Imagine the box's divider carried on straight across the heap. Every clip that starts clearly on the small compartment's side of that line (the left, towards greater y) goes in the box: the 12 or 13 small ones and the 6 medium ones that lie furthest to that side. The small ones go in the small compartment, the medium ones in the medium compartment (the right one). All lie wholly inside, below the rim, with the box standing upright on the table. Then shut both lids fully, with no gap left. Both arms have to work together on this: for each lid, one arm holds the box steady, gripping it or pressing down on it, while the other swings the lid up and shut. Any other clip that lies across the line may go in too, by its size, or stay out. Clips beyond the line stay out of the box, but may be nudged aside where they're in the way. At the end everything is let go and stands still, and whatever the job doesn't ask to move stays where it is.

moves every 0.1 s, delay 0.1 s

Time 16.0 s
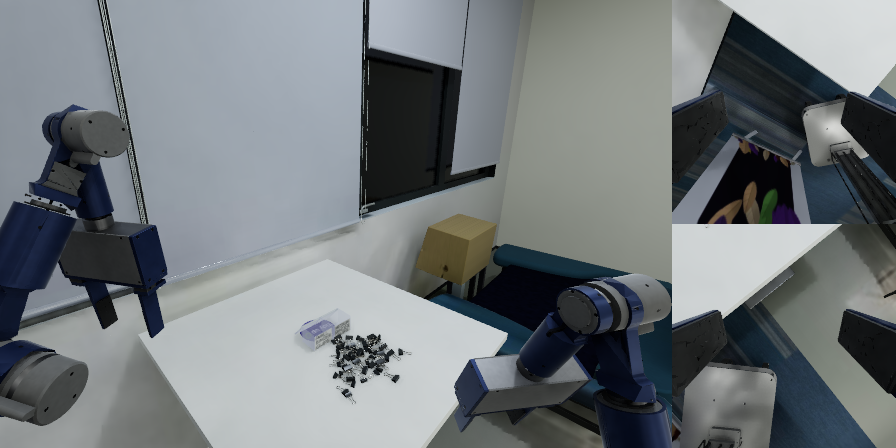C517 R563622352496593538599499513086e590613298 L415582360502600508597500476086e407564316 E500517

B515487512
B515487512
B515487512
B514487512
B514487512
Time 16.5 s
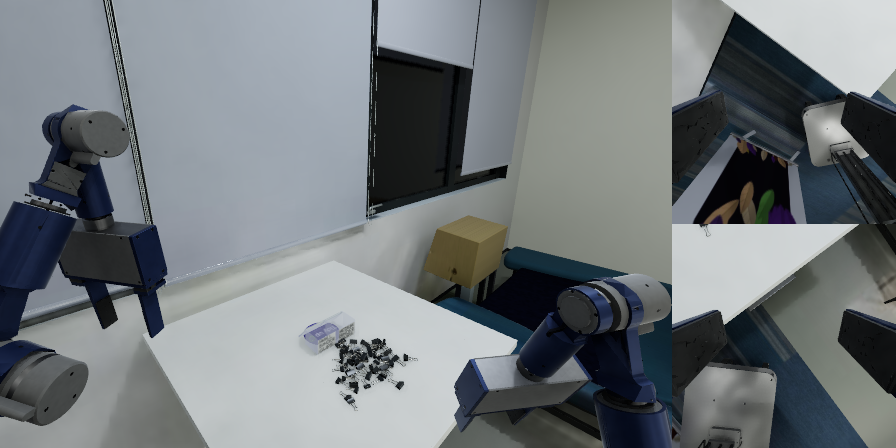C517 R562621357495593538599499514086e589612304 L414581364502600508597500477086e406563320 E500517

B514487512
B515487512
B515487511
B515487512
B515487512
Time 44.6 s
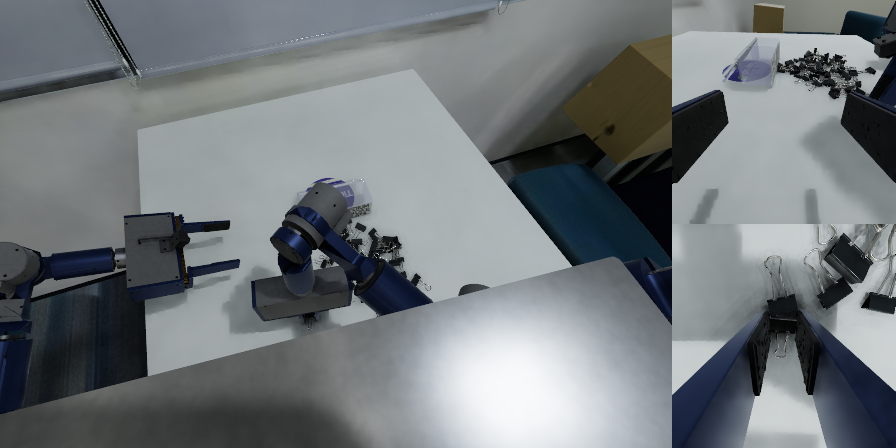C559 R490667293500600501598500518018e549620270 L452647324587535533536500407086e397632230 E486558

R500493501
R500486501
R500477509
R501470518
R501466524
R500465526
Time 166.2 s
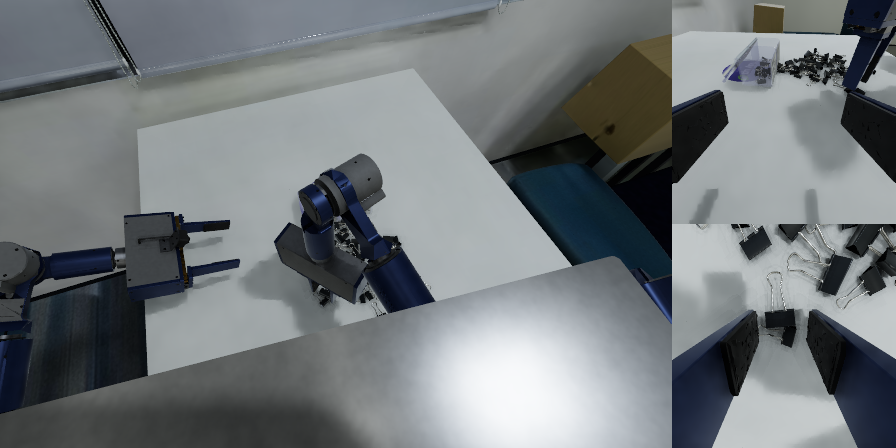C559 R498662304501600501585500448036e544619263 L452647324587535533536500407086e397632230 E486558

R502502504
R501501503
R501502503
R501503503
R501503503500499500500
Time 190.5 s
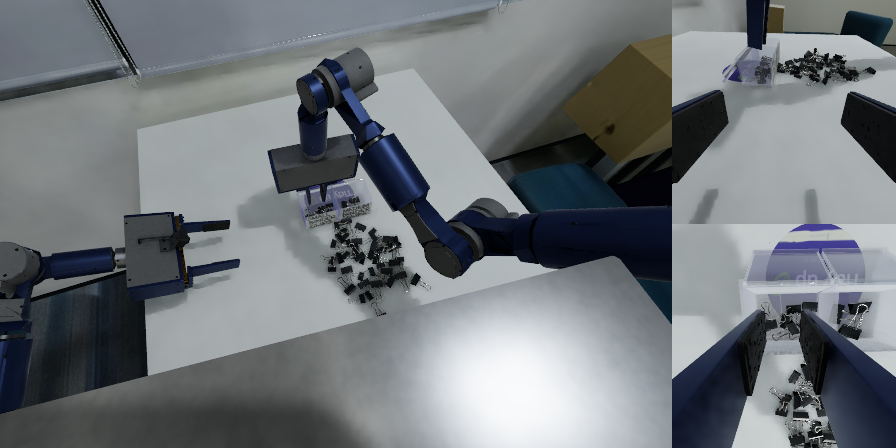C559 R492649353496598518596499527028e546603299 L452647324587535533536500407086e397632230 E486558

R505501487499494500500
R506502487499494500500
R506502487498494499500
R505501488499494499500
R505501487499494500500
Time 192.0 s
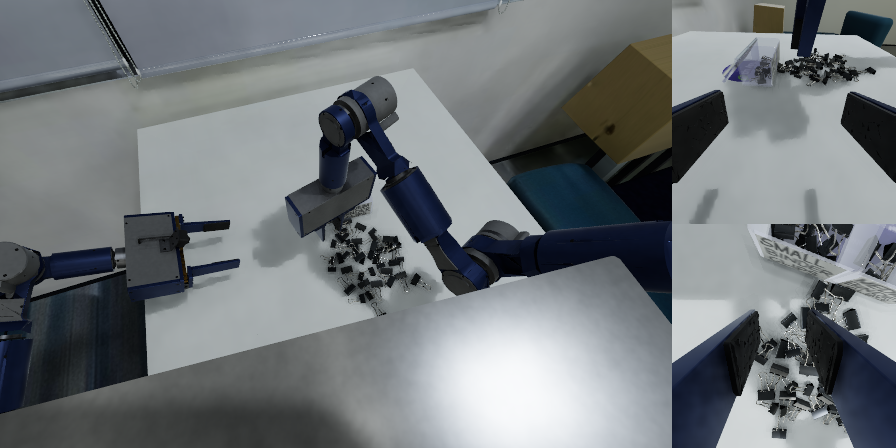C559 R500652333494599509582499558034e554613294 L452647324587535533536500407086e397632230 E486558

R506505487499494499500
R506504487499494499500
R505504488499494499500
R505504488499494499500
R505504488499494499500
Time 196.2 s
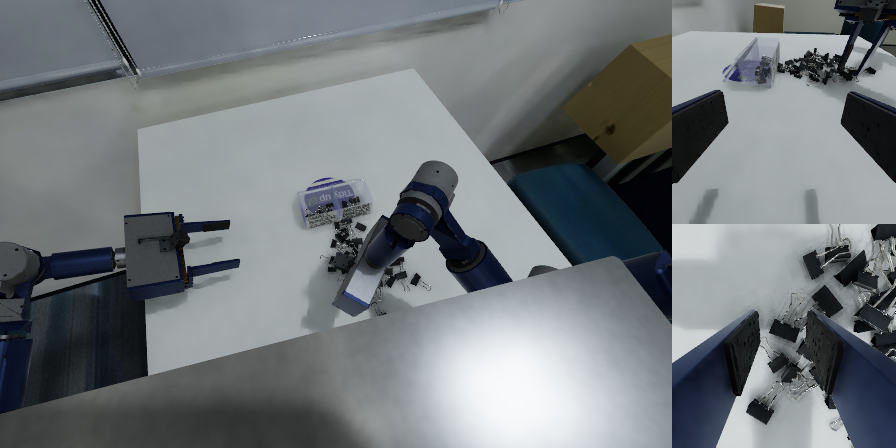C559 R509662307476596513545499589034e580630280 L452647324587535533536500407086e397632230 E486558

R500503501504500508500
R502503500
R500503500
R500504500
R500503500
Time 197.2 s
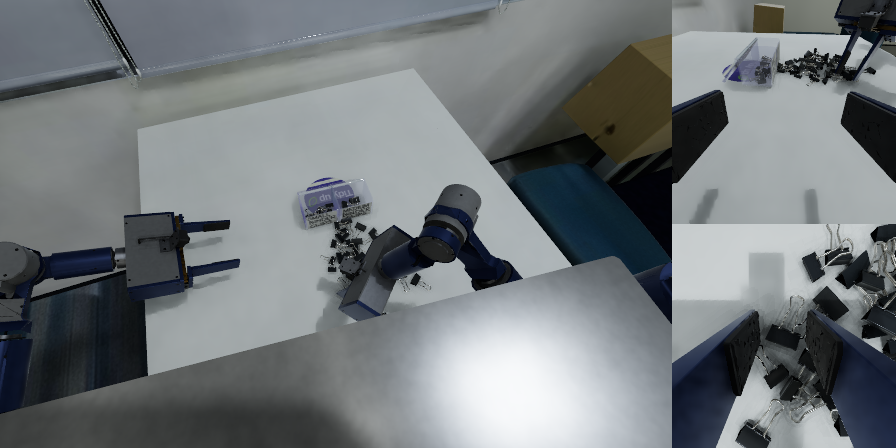C559 R509665307467593517546500589034e590633274 L452647324587535533536500407086e397632230 E486558

hold
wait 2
R500500500501500501480
R500500500501500501480
R501501500500500500488
R500500500500500500488
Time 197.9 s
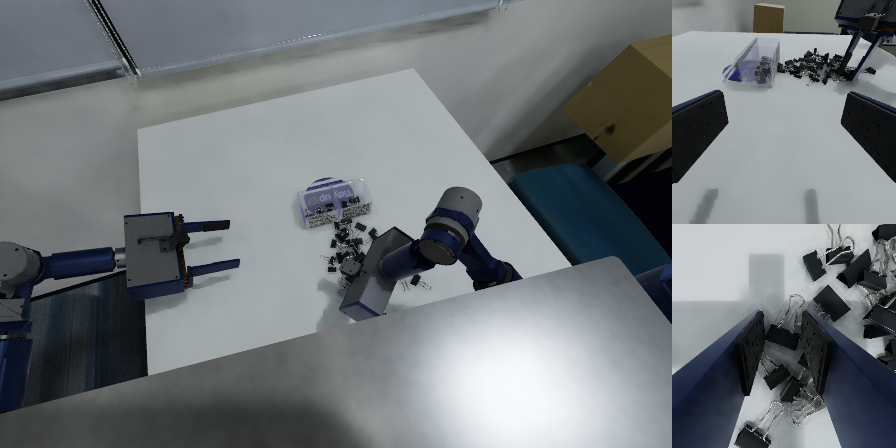C559 R509665307466592518546500589027e591633274 L452647324587535533536500407086e397632230 E486558

R500500500500500500488
R500493501
R500486501
R500477510
R500470518
R500466523
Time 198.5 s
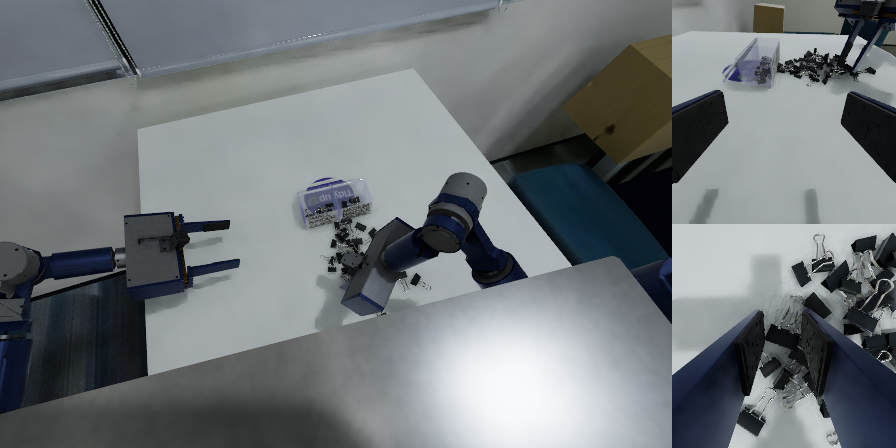C559 R510659310468593517546499589027e588631278 L452647324587535533536500407086e397632230 E486558

R500465525
R499479516
R499494505
hold
hold
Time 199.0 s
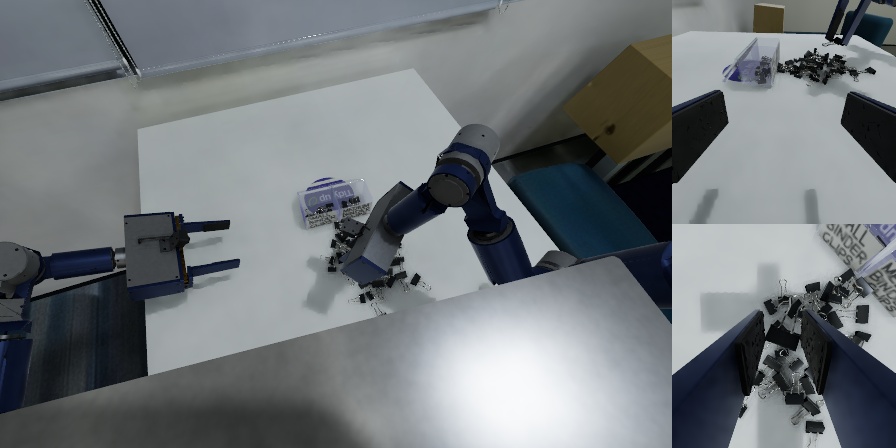C559 R510648318467593518546499589026e581627288 L452647324587535533536500407086e397632230 E486558

hold
R501496506499503498490
R501491512498506496490
R501493515498506497490
R501497515498505497490
R501500515498505497490
R501499514499505498490
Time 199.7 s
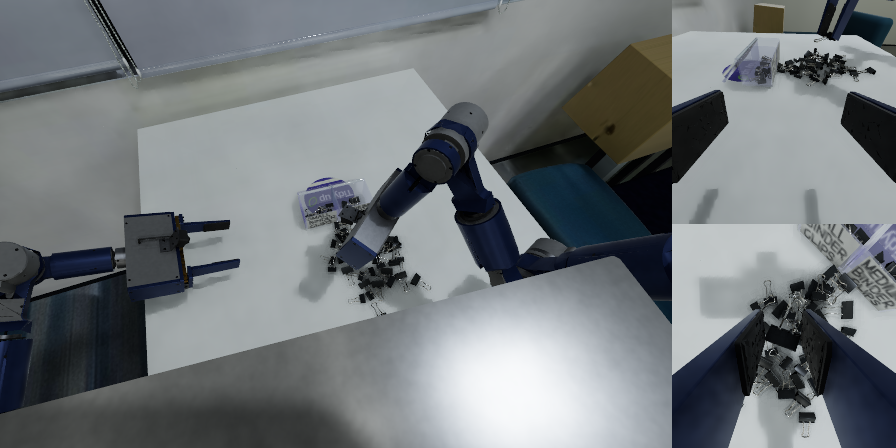C559 R511646323474595517553500585026e576624292 L452647324587535533536500407086e397632230 E486558

R501499514499505497490
R501499513498504497490
R501499513498504498490
R501500514498505497490
R501500515498505497490
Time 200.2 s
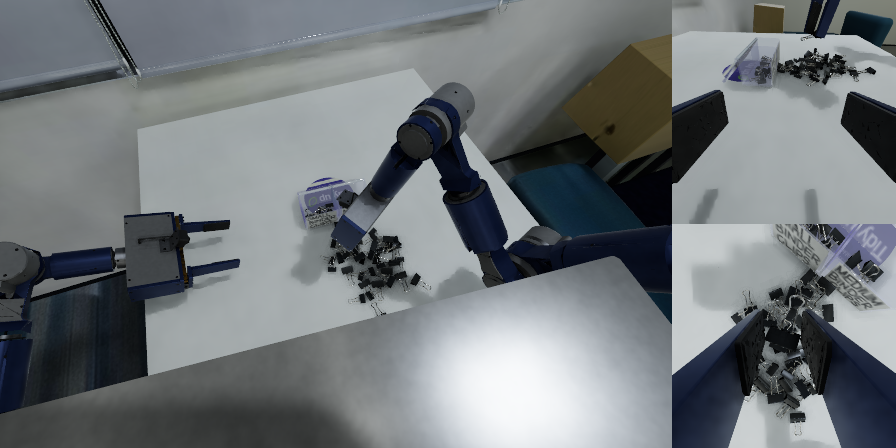C559 R511646331480597516560499580026e572620296 L452647324587535533536500407086e397632230 E486558

R501499515498505498490
R501499514498505498490
R501499513498504497490
R501499513498504497490
R501499514498505498490
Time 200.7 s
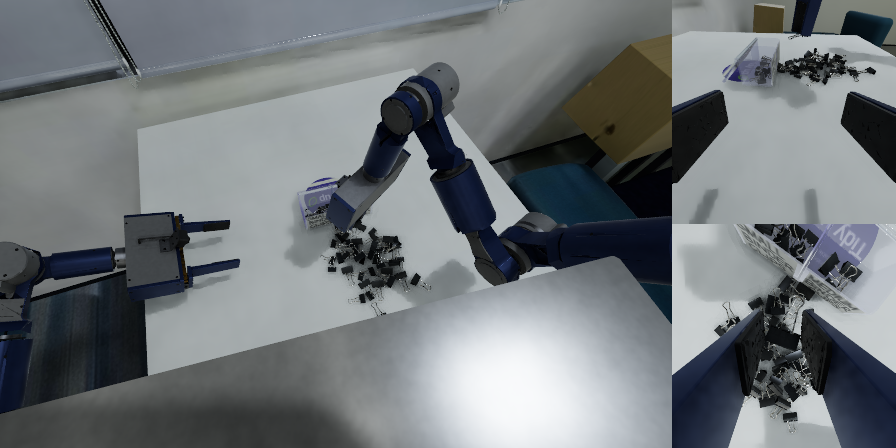C559 R512646338486598513566499575026e569616300 L452647324587535533536500407086e397632230 E486558

R501499514498505498490
R501500514498505498490
R501500514498505498490
R501499513498505498490
R501499513498505498490
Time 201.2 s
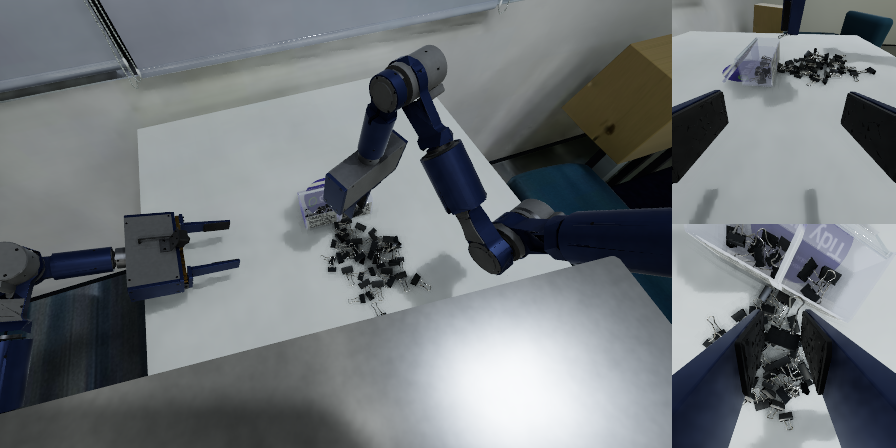C559 R513646345491599510573499569026e566612304 L452647324587535533536500407086e397632230 E486558

R501499514497504497490
R501499515497505497490
R501499515498505498490
R501500514498505498490
R501500513498504498490
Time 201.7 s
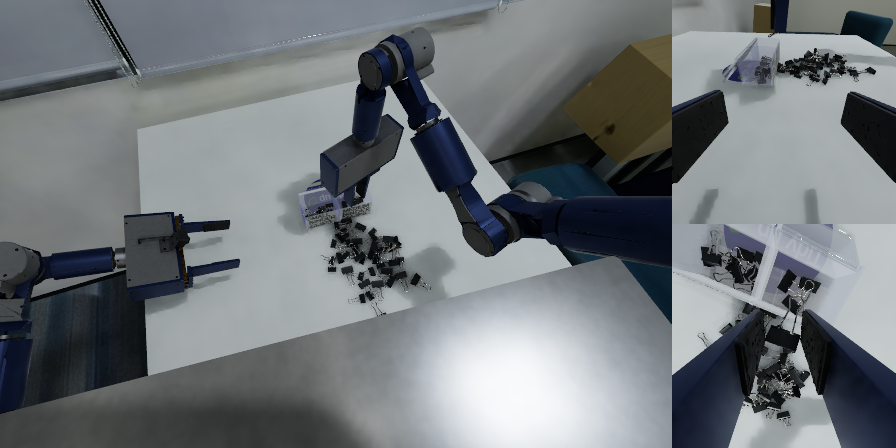C559 R514646352497600506578499562026e562606309 L452647324587535533536500407086e397632230 E486558

R501499513497504498490
R501499514497505498490
R501502512498504499490
R501505511498504499490
R500509506
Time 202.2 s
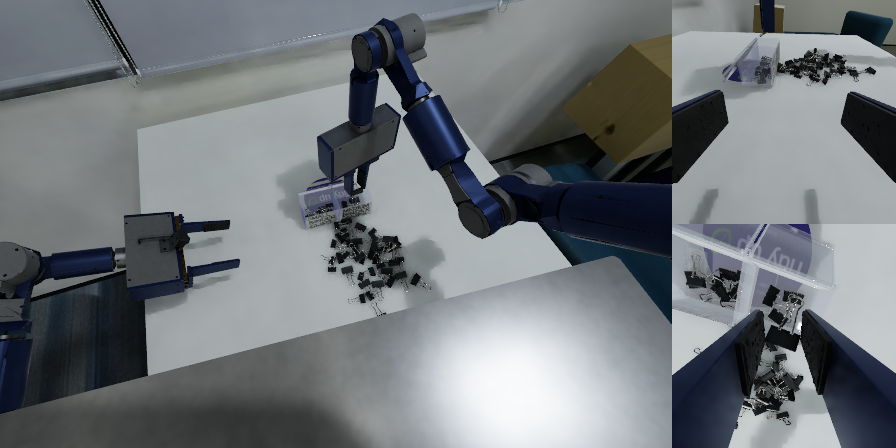C559 R514647359500600501583499556026e560600312 L452647324587535533536500407086e397632230 E486558

R500511502
R500508500
R500507500
R500509501
R500509501
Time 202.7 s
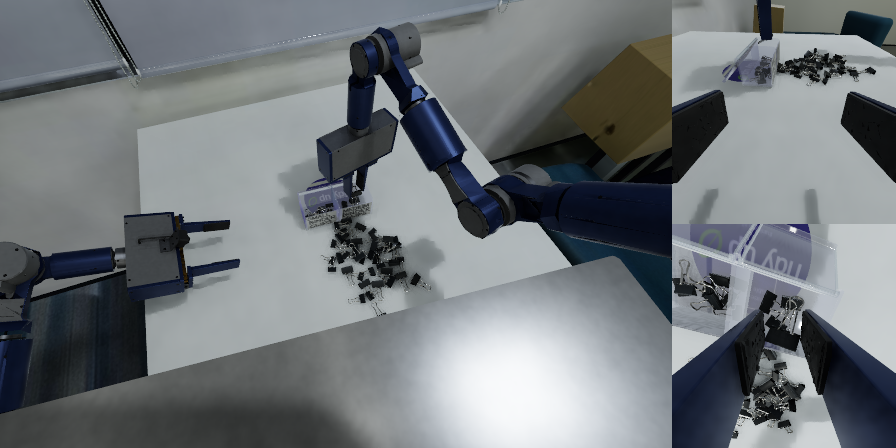C559 R514651360500600501584500555026e559600312 L452647324587535533536500407086e397632230 E486558

R501507500
R501507500
R500507500
R500506500
R500503500500500500514
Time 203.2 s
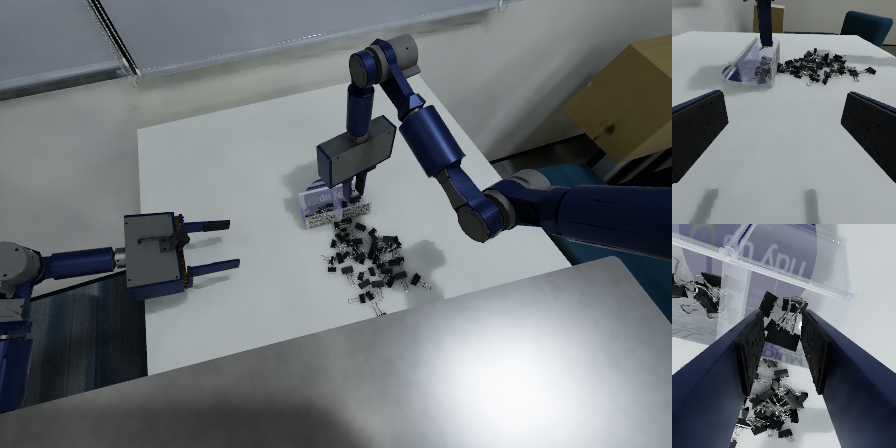C559 R514655360500600501584500555026e560601311 L452647324587535533536500407086e397632230 E486558

R500501500500500500507
hold
hold
hold
hold
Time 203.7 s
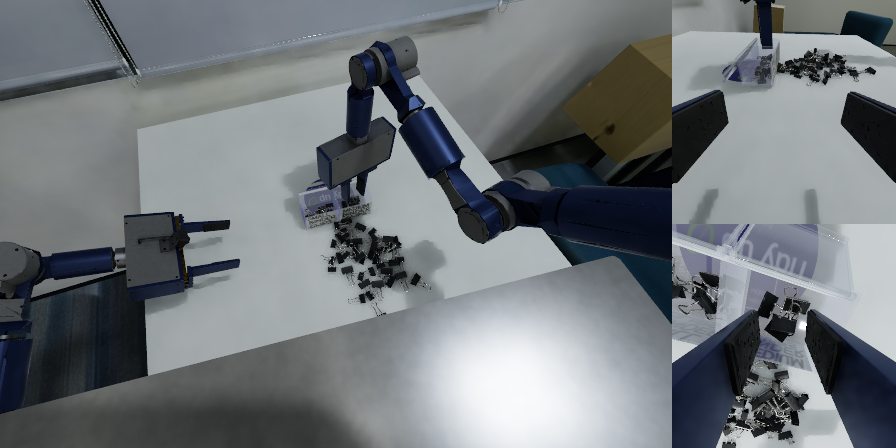C559 R513655360500600501584500555034e560601311 L452647324587535533536500407086e397632230 E486558

hold
R500487500
R500475500
R500482501
R500495500
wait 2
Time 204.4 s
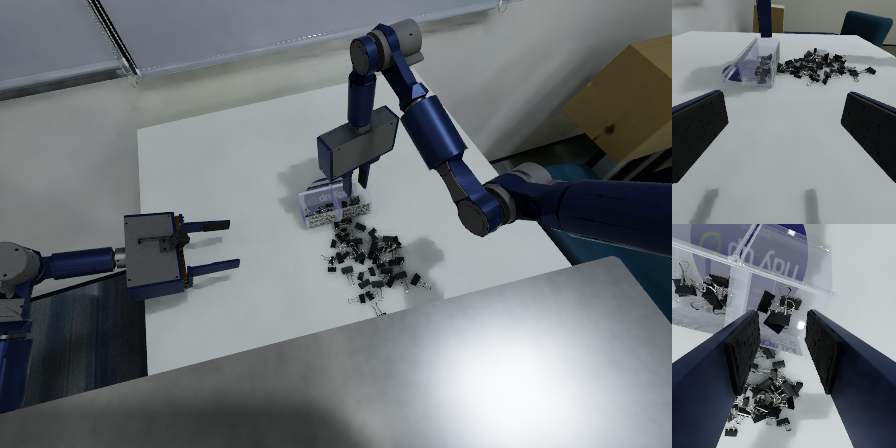C559 R514649361501600501584499555034e559599313 L452647324587535533536500407086e397632230 E486558

R500500494500497500485
R500501488500494500485
R500502486500492500494
R500501487500492500500
R500501486500493500500
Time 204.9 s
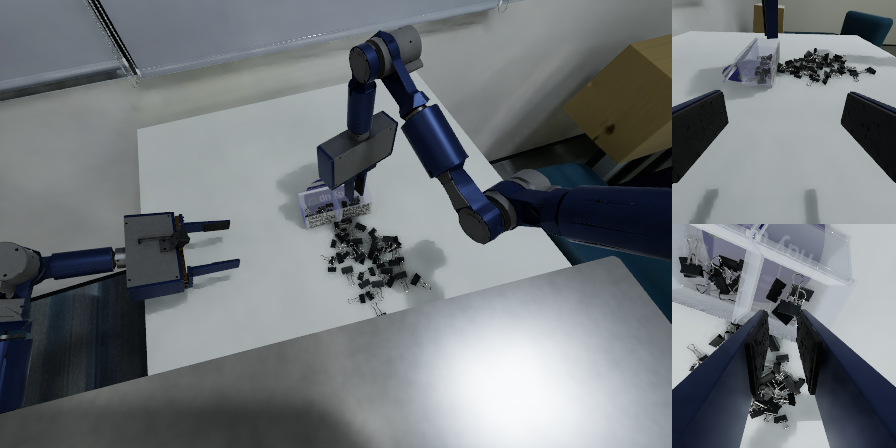C559 R514650356500600501579499561020e560602311 L452647324587535533536500407086e397632230 E486558

R500501486500493500500
R500502486500493500500
R500501486500493500500
R500501486500493500500
R500502486500493500500
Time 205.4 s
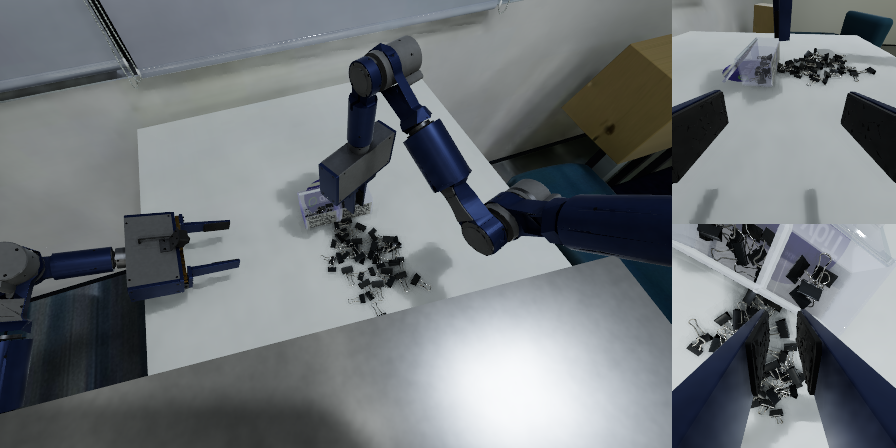C559 R513650349500600501570499571019e562606308 L452647324587535533536500407086e397632230 E486558

R500502486500492500500
R500502486500493500500
R500502487500493499500
R500503487500492499500
R500503486500493500500
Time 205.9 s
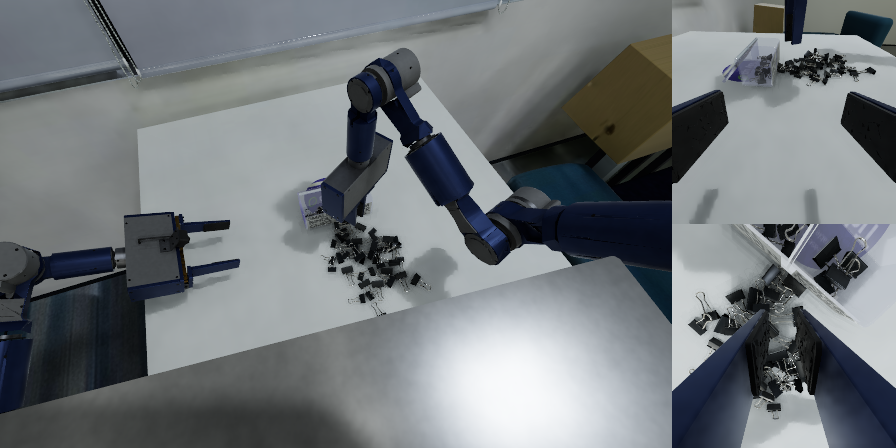C559 R513651341500600501560499580019e564609306 L452647324587535533536500407086e397632230 E486558

R500504486500493500500
R500504487500493500500
R500503487500493500500
R500503486500492500500
R500504486500493500500
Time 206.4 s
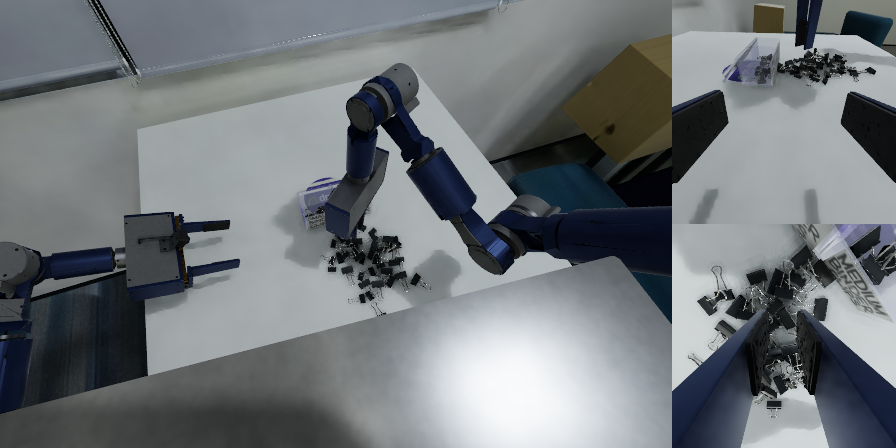C559 R513653334500600501548499588019e566612304 L452647324587535533536500407086e397632230 E486558

R501504487500493500500
R500503487500492500500
R500503486499493500500
R500503486499493500500
R500504487500493500500
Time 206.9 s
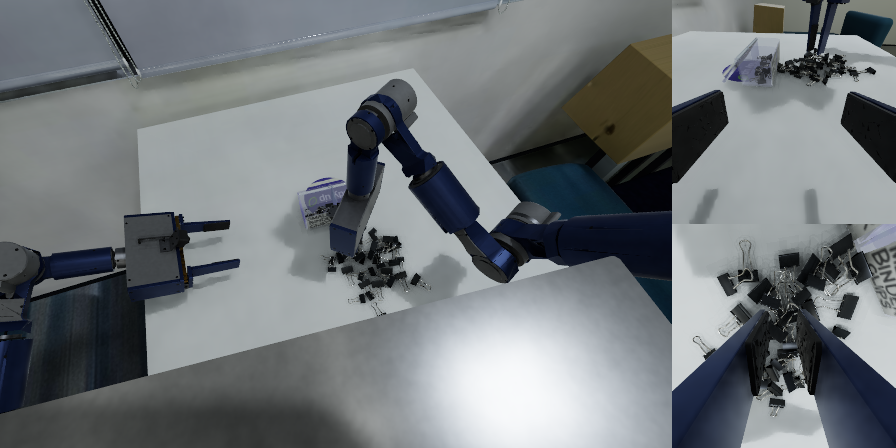C559 R513655327500600501536499593019e568615302 L452647324587535533536500407086e397632230 E486558

R500504487500493500500
R500504486500492500500
R500503487500493500500
R500503487500493500500
R500503486500492500500
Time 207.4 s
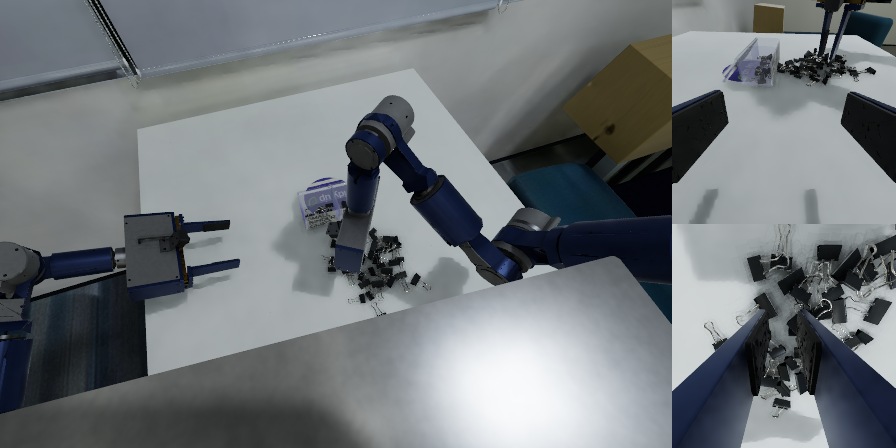C559 R513657320500600501523499597019e569617299 L452647324587535533536500407086e397632230 E486558

R500504486500492500500
R500504487500493500500
R500503487500493500500
R500503487500493500500
R500503488500494500500
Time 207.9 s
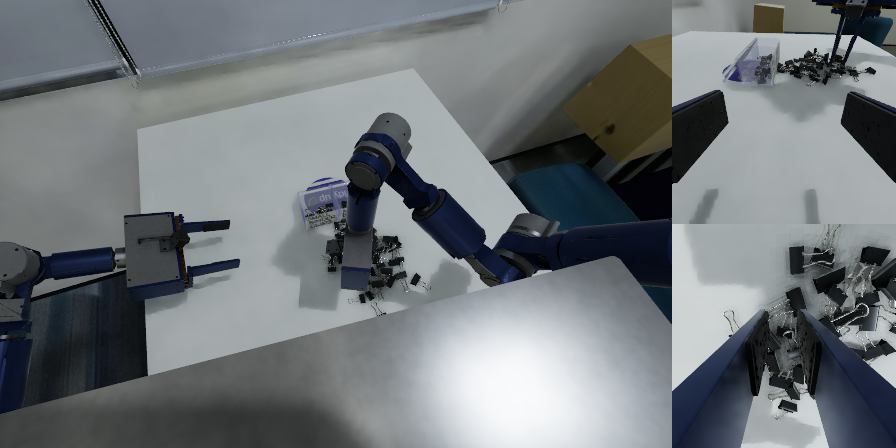C559 R513659313500600501509499600019e571619297 L452647324587535533536500407086e397632230 E486558

R500503489500495500500
R500502491500495500500
R500502492500495500500
R501502492500496500500
R501502493500496500500
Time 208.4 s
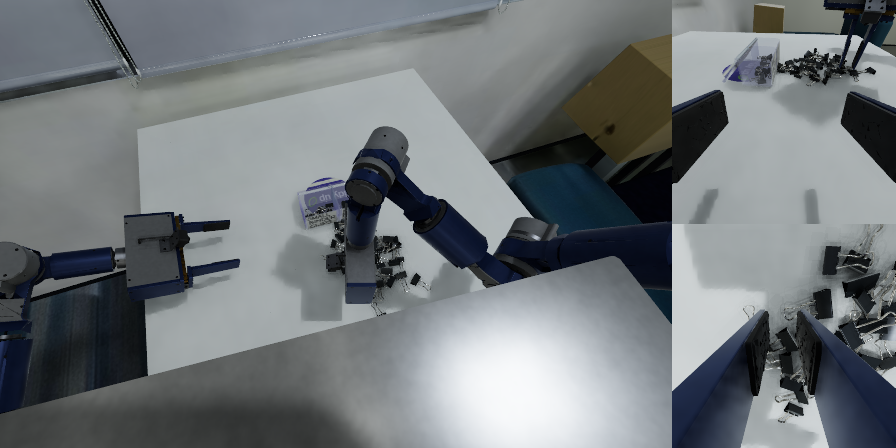C559 R513660308500600501500499600019e572620296 L452647324587535533536500407086e397632230 E486558

R500501494500496500500
R500501494
R500501495500498500500
R500501495500497500500
R500501496500497500500
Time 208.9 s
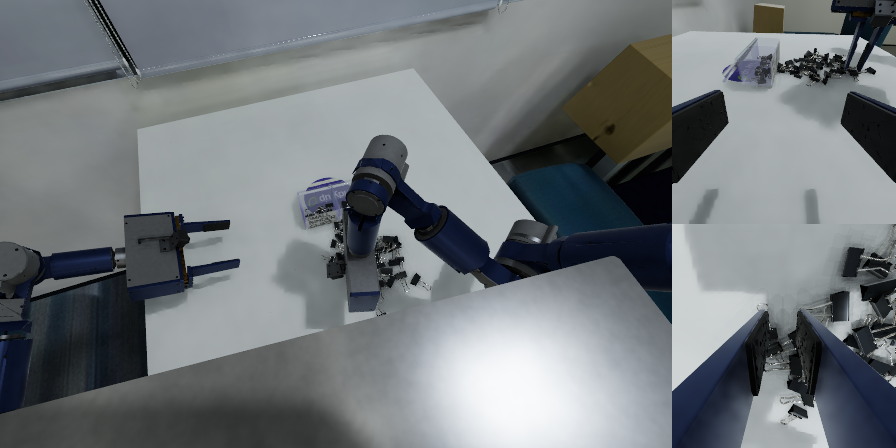C559 R513661305500600501494499600019e572621295 L452647324587535533536500407086e397632230 E486558

R500501496
R500501496500498500500
R500501496500497500500
R500501496
R500501496500498500500
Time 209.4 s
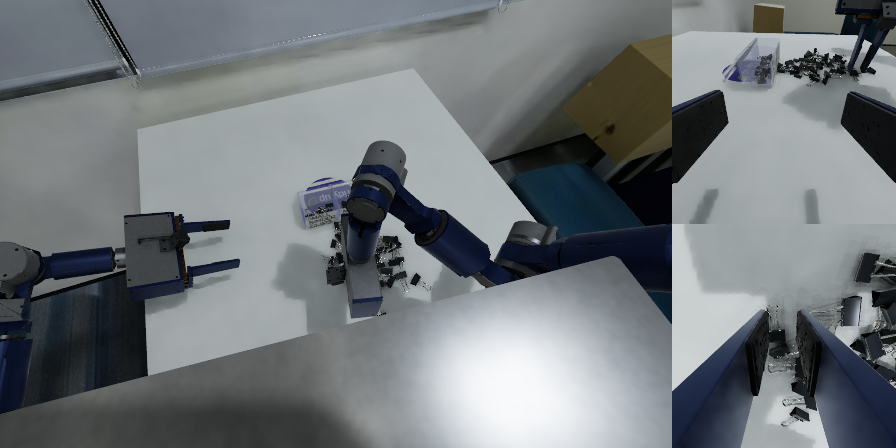C559 R513661303500600501490499599019e573621295 L452647324587535533536500407086e397632230 E486558

R500501496500497500500
R500501496
R500501496500498500500
R500500496
R500500498
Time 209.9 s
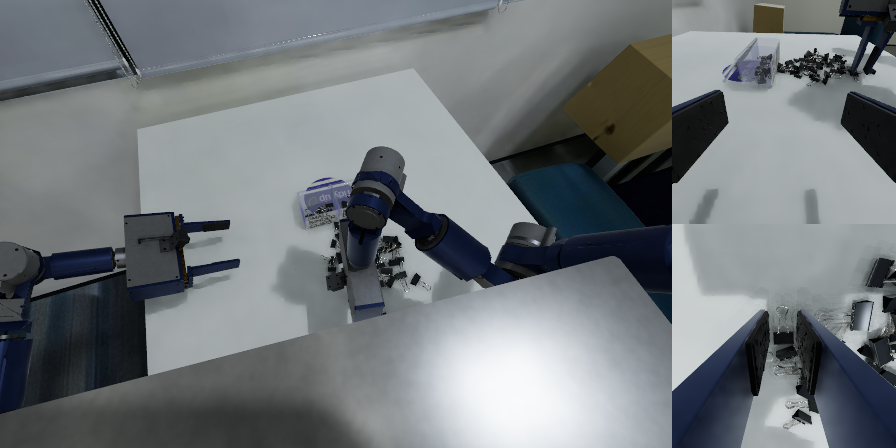C559 R513662301500600501486499599019e573621294 L452647324587535533536500407086e397632230 E486558

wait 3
R498501500
R497502500
R496502500
R496501501
R498502501
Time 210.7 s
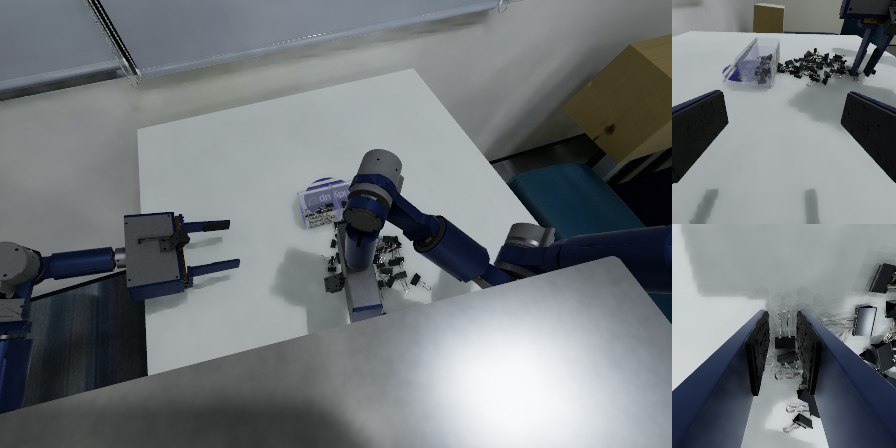C559 R512663300500600500486500599019e573621294 L452647324587535533536500407086e397632230 E486558

R499503500
R499504500
R499503500
R500503500
R500504500
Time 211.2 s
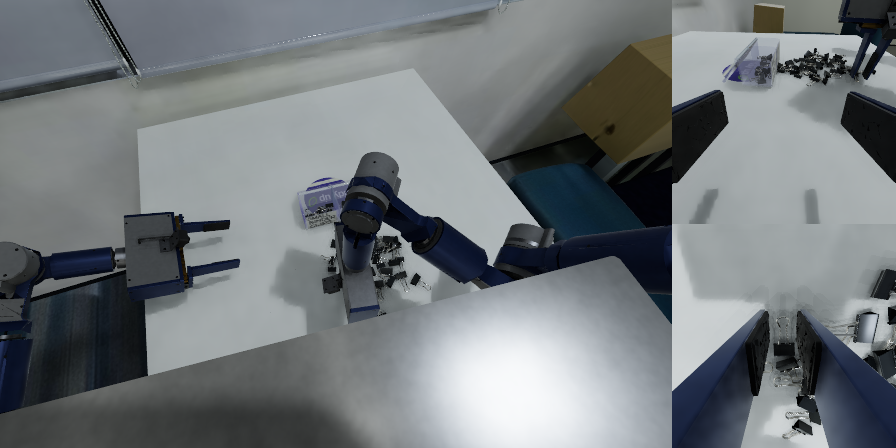C559 R511664300500600500486499599019e572622293 L452647324587535533536500407086e397632230 E486558

R500504500
R500503500
R500503500
R500504500
R500504500
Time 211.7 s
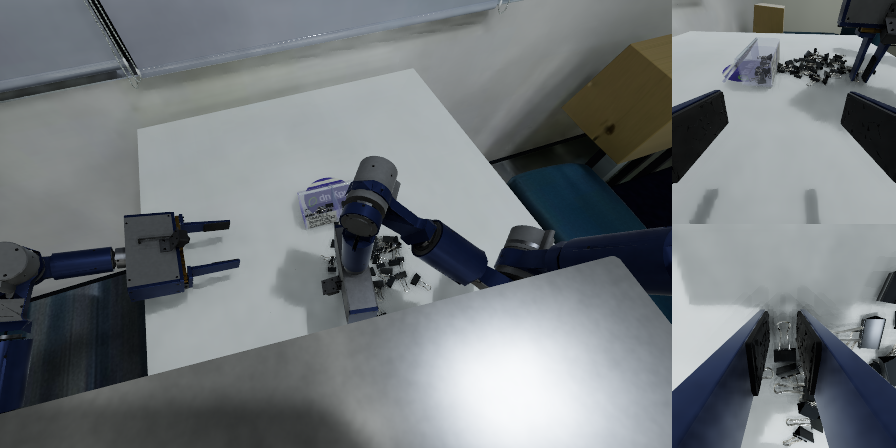C559 R511666300499600500486500599019e573622293 L452647324587535533536500407086e397632230 E486558

R500503500
hold
hold
hold
hold
R500500500500501500486
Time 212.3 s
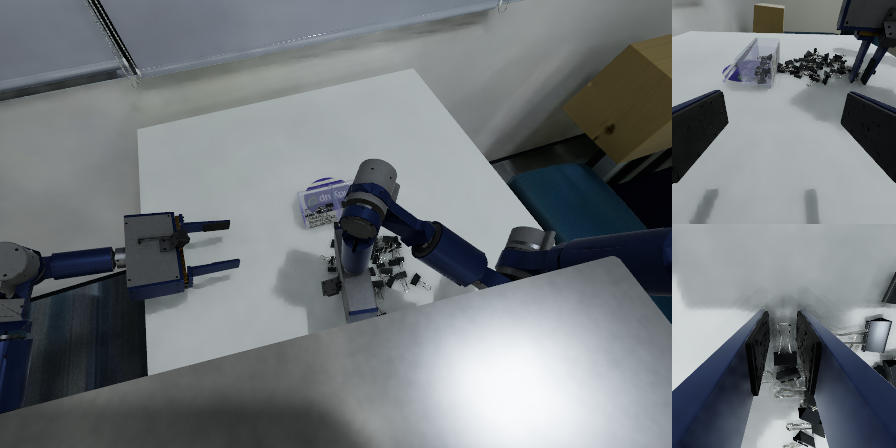C559 R511667300499600500486500599019e573622293 L452647324587535533536500407086e397632230 E486558

R500500500500501500486
hold
hold
hold
R500493501
R500486501
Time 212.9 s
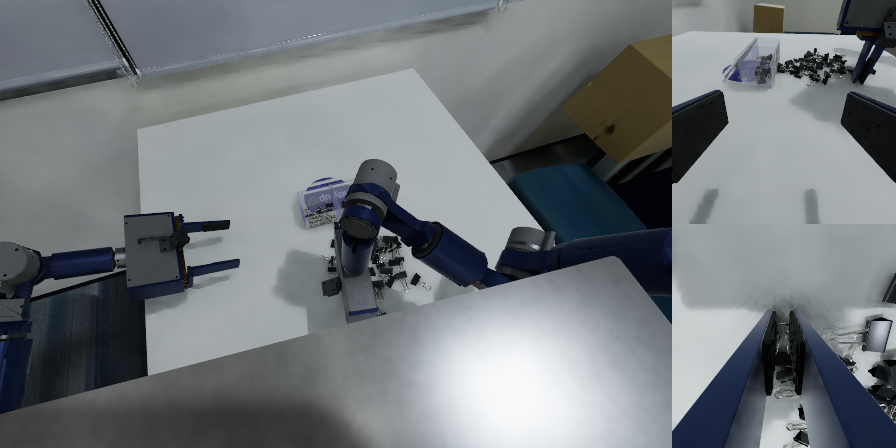C559 R511667300500600500486500599008e573622293 L452647324587535533536500407086e397632230 E486558

R497477509
R494470517
R492466523
R491464525
R494479515
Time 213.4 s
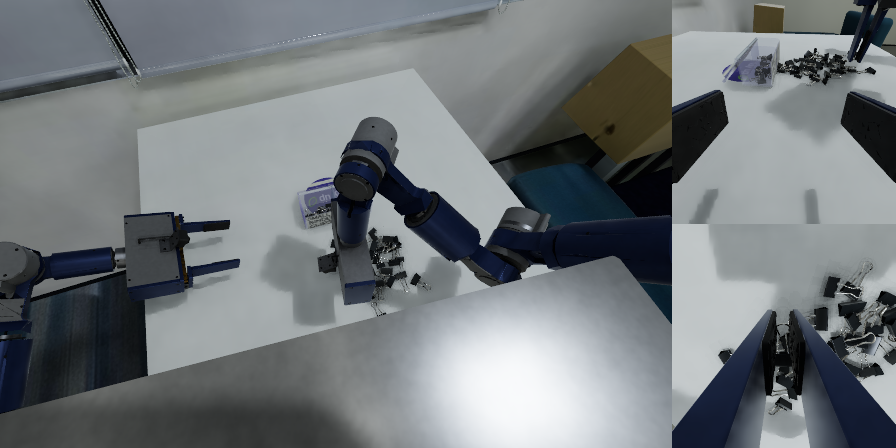C559 R509653308500600501487499599008e567616299 L452647324587535533536500407086e397632230 E486558

R498494503
hold
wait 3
R498496506500499501500
R496492512500499503500
R495494514500499503500
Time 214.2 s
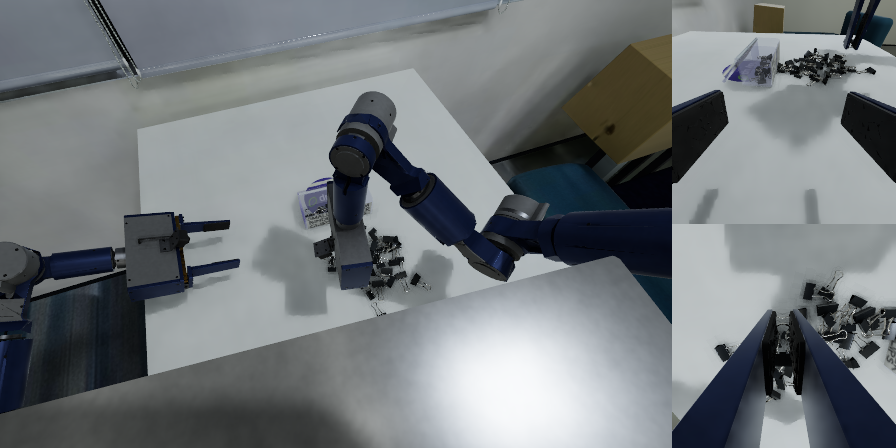C559 R507649311499600500486499599008e565613302 L452647324587535533536500407086e397632230 E486558

R496499514499499503500
R496500514499499503500
R496500514500500503500
R496500514500500503500
R496500514499499503500
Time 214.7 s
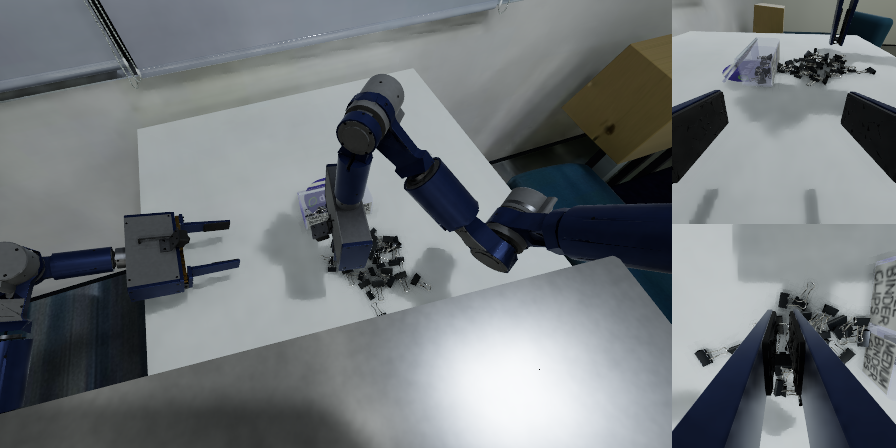C559 R505648319493600500484499599008e566611305 L452647324587535533536500407086e397632230 E486558

R496499514
R496499513500499502500
R496499513500499503500
R496500513499500503500
R496500514499500503500
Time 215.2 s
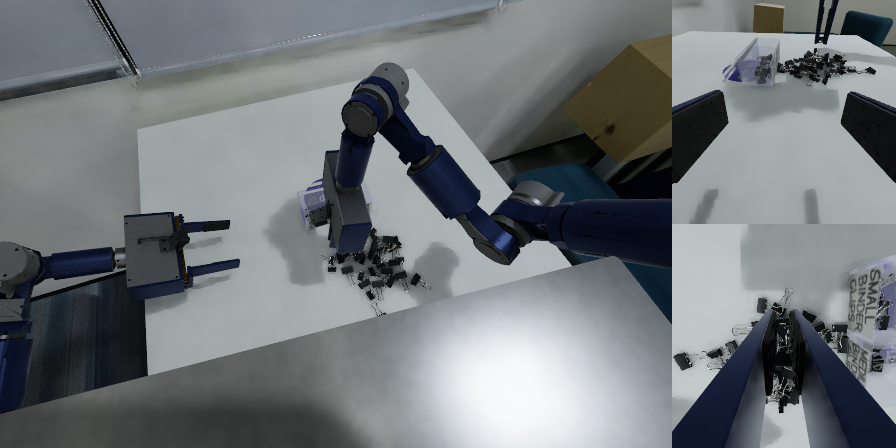C559 R503648326488599498482500598008e567609307 L452647324587535533536500407086e397632230 E486558

R496500514500499503500
R496500514500499503500
R496500514499499503500
R496499514499499503500
R496499513
